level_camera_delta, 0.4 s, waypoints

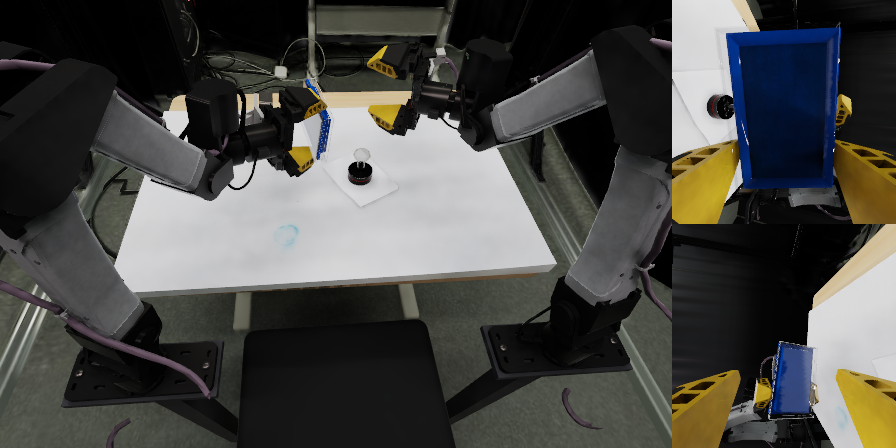R 81 381 588, -92 6 38, 11 99 10, 94. L -24 413 508, 84 17 52, 14 -99 9, 86. Camera 579, 2 80 59, 100 -3 0

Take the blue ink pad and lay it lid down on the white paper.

R484514495490497509500 L523494491504514490488
